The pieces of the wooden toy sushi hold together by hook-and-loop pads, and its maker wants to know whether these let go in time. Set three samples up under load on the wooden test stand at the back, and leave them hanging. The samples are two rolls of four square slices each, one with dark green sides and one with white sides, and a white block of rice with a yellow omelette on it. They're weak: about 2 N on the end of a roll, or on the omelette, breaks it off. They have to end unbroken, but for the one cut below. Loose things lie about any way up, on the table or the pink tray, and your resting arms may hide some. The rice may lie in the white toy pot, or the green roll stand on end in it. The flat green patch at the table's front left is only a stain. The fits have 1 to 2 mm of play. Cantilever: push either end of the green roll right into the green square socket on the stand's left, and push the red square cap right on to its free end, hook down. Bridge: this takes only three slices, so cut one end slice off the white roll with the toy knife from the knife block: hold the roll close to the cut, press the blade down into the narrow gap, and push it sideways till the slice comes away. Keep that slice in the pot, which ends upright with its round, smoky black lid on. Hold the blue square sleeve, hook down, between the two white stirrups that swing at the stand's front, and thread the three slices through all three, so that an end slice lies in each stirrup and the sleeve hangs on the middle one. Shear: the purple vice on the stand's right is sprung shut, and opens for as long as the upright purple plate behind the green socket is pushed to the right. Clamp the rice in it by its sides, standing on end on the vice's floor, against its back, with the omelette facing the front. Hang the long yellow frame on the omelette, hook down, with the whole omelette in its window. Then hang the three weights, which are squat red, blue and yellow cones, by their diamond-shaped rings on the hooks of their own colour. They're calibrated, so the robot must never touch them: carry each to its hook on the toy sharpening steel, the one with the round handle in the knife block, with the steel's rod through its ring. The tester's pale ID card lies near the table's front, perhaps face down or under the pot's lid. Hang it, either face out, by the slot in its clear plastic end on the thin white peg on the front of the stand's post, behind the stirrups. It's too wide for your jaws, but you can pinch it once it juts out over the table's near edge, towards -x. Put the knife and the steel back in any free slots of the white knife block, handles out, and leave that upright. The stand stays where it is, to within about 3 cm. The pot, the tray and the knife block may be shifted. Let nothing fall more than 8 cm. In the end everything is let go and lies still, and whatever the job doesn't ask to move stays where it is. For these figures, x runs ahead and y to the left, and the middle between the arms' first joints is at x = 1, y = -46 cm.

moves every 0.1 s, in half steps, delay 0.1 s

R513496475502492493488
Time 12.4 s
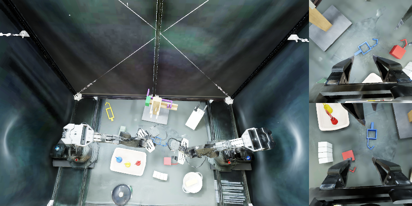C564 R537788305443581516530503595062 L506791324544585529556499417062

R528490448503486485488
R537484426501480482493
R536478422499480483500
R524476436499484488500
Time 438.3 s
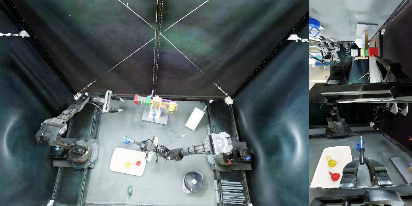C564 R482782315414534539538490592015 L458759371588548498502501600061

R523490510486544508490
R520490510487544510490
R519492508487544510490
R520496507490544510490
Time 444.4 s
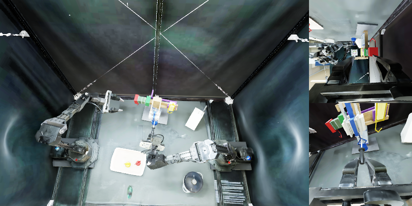C564 R505776333503535594596526487015 L458759371588548498502501600061

R504494499
R504494499
R504494499
R504494499
R503496500
hold
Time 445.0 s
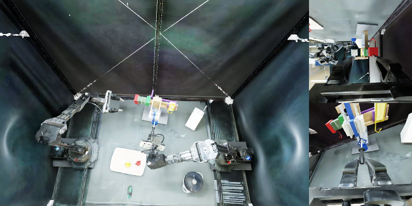C564 R506775333503536593595526487015 L458759371588548498502501600061

hold
hold
R501504502
R505508504497500500490
R504512505
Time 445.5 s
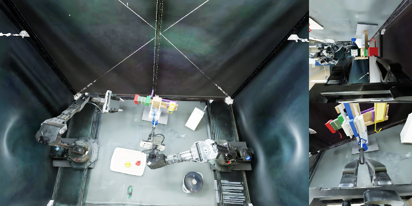C564 R506775333503536593596526487015 L458759371588548498502501600061

R504514505496502501490
R502516503
R501518504
R501522502
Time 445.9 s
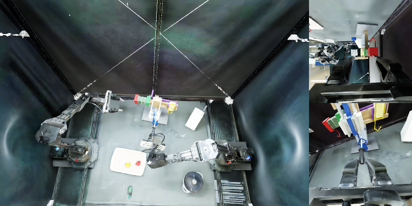C564 R506777334503538593595527486015 L458759371588548498502501600061

R501524502499500498490
R498528501496500498490
R494532502493500498490
R492530496490500497490
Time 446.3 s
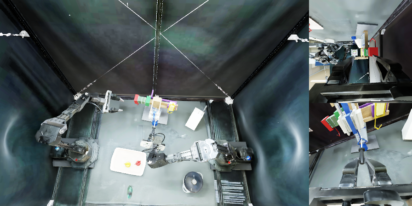C564 R506778334503539592595528485015 L458759371588548498502501600061

R489524489489500499490
R487512470487500500490
R484504457487500500490
R487498444487496500490
